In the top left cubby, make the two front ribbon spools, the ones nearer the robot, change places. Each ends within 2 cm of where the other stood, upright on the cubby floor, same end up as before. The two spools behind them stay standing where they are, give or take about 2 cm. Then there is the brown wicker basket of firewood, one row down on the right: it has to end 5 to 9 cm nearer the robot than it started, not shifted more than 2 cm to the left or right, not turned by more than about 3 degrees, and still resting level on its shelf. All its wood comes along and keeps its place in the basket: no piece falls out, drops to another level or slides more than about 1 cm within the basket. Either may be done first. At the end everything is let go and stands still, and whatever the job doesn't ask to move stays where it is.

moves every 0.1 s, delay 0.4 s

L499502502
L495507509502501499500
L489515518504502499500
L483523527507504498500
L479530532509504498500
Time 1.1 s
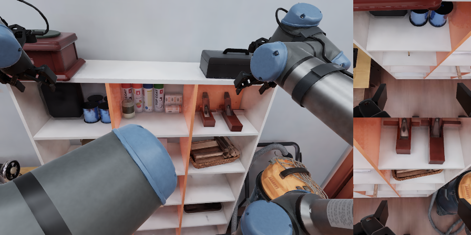C531 R571574415496587550599498512087 L388573395495587549599499512088

L477536535511505498500
L478541535512506498500
L479544534514507498500
L482545530515507499500
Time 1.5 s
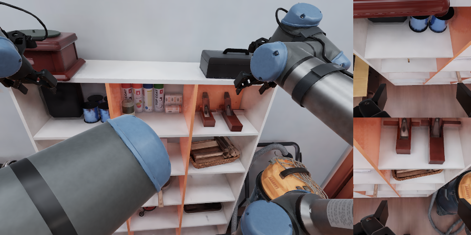C531 R571574415496587550599498512087 L384579402498584554600497509088

L486545525515506499500
L492544520515506500500
L497541515515506500500
L503537509515507501500
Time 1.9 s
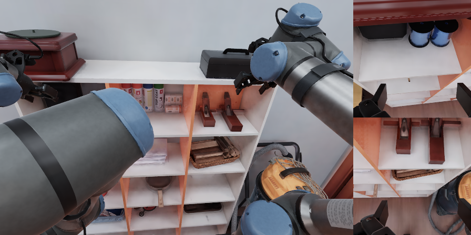C531 R571574415496587550599498512087 L375595416505572569600493499088

L507531504514506501500
L510526501513505501500
L512520499512504501500
L511515498510504502500
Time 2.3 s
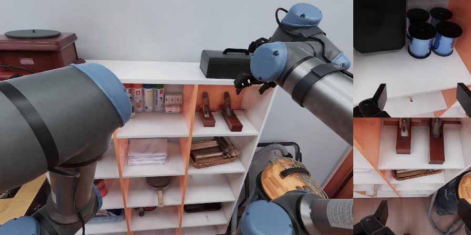C531 R571574415496587550599498512087 L373609421510560579599494491088

L510510497507503502500
L506506498504502501500
L503502499
hold
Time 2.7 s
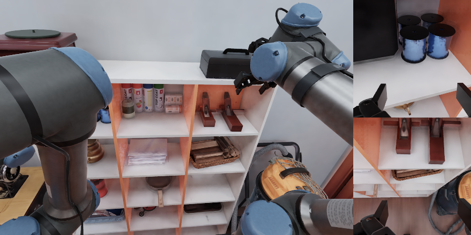C531 R571574415496587550599498512087 L378618422515545588599498483088

hold
hold
hold
L498500502
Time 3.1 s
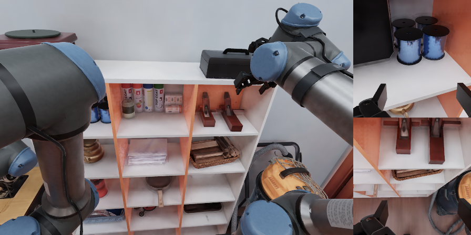C531 R571574415496587550599498512087 L379620421517542589598500482088

L496499507
L493499515
L492500524501501500500
L490503531
L491506538502501500500
L493510543503501500500
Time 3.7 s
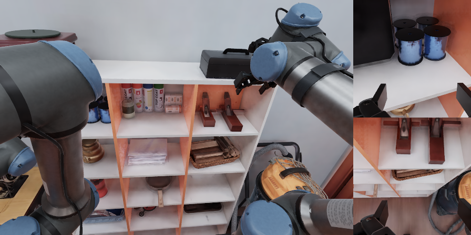C531 R571574415496587550599498512087 L378620423517542589598500482088

L497515546504502500500
L501519547504502499500
L506523546504502499500
L510525543504501498500
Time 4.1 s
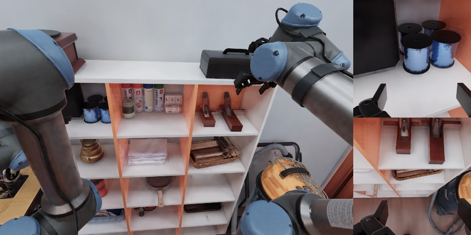C531 R571574415496587550599498512087 L375621434517541590598501481088

L513526537504501498500
L514524531503501498500
L513520523503502499500
L509513514
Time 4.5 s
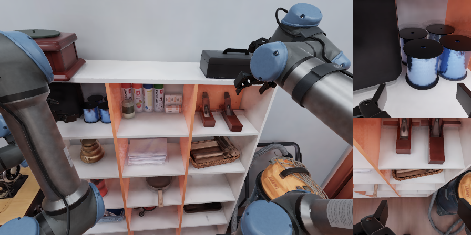C531 R571574415496587550599498512087 L376629453520535592598501478088

L505506506
L502501502
hold
hold
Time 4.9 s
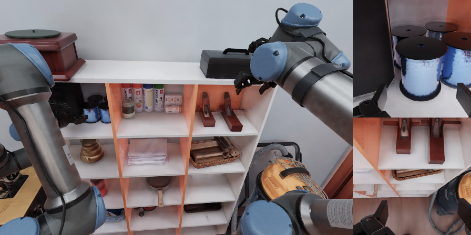C531 R571574415496587550599498512087 L380635461522532592597500477088

hold
L502501505
L503502509
L504504514
L504504514
L504504515
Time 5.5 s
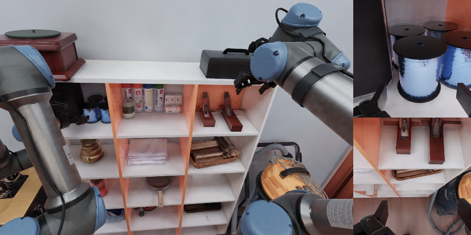C531 R571574415496587550599498512087 L381636462522531592597500477088

L504503515
L504503515
L505502515
L504502515
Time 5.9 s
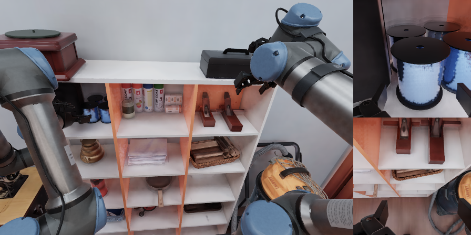C531 R571574415496587550599498512087 L382637467522531592597500477088

L504501515
L504502515
L504502515
L504502515
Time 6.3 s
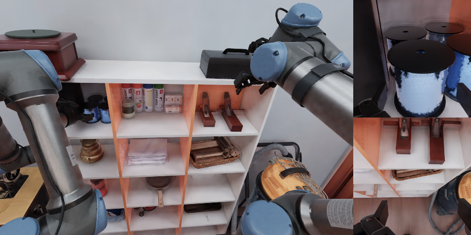C531 R571574415496587550599498512087 L384638473522531592597501477088

L503502514
L503502511
L502502508
L501501504
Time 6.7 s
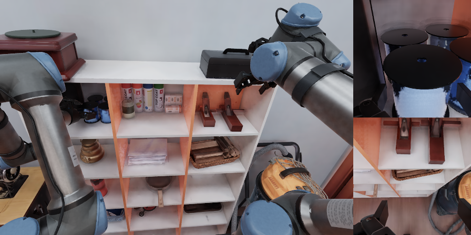C531 R571574415496587550599498512087 L385638478522531592597501477088

hold
L500500500500500499460
L500500500500500499460
L500500500500500499460
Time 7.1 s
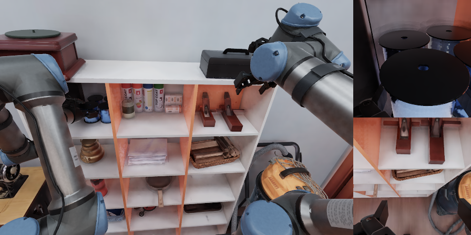C531 R571574415496587550599498512087 L386639481522531592597501477088

L500501500500500500460
L499501500500500500460
L499501500500500500460
L499497495
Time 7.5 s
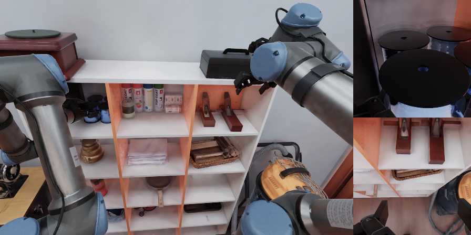C531 R571574415496587550599498512087 L386639481522531592597500477079

L498493489
L497484475
L496477467
L496474463
L496476467
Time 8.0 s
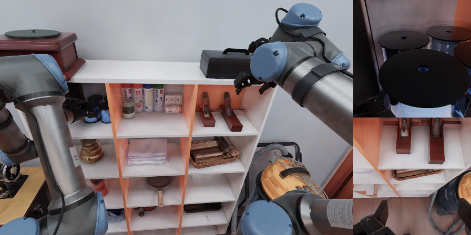C531 R571574415496587550599498512087 L386638481522531592597499477079

L497482475
L498487483
L499494492
L499497497
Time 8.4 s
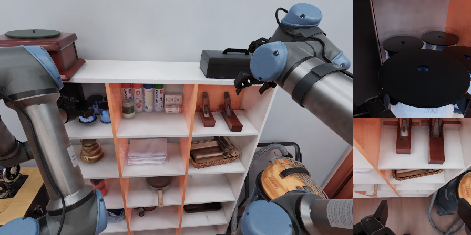C531 R571574415496587550599498512087 L385631470522531592597499477079

L500500500
hold
L492503500500496501490
L472510499499488501490
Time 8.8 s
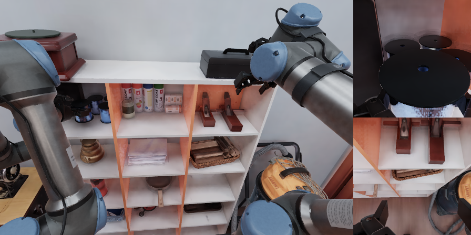C531 R571574415496587550599498512087 L384627464522531592597499477079

L446518495498477501490
L426521489498469500490
L420519482500466500490
L429514479502470500490
L452508483502479500490
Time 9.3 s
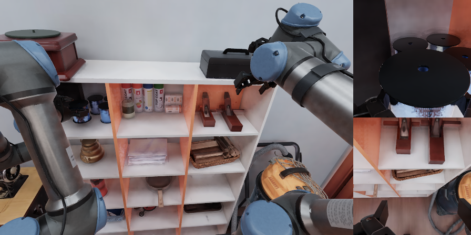C531 R571574415496587550599498512087 L378629464514532594599500485079

L478503491501490499490
L494501497
hold
hold
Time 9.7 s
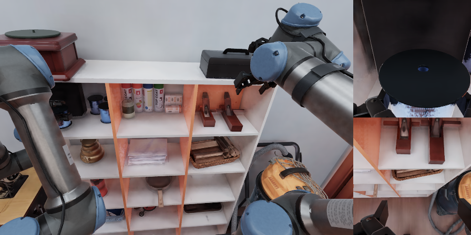C531 R571574415496587550599498512087 L352635458478531592597501523079

hold
hold
L500504501
L499508503
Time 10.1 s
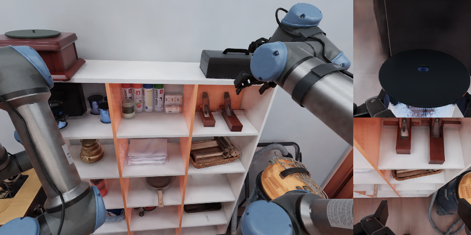C531 R571574415496587550599498512087 L349635457473531591596500529079

L499509503
L500507503
L501503501500500500514
L500501501500500500510
L500499500500500501510
L500499500500500501507
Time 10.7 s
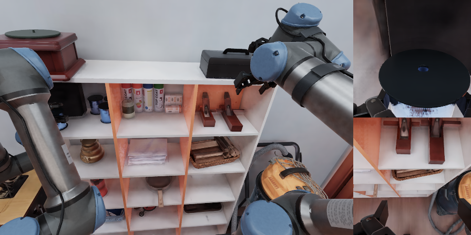C531 R571574415496587550599498512087 L348638457473531591596500529079

L502498496
L503497491
L505493485
L505489482
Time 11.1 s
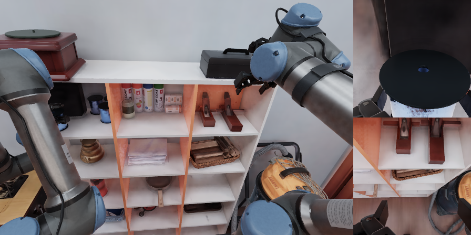C531 R571574415496587550599498512087 L348638457472531591596500529088

L508482475
L509476470
L516473473
L521474480
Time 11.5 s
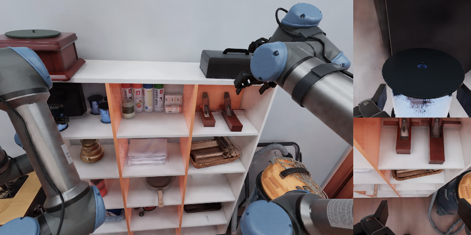C531 R571574415496587550599498512087 L350637454472531591596500529088

L532473490
L538472495
L539474499
L533478499
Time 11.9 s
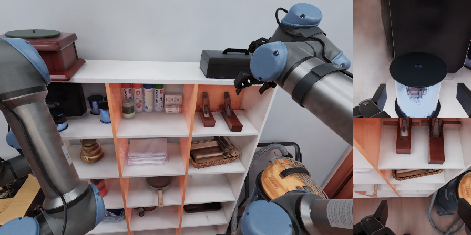C531 R571574415496587550599498512087 L354629444472531591596500529088

L523485499
L517489500
L508495500
L504497500
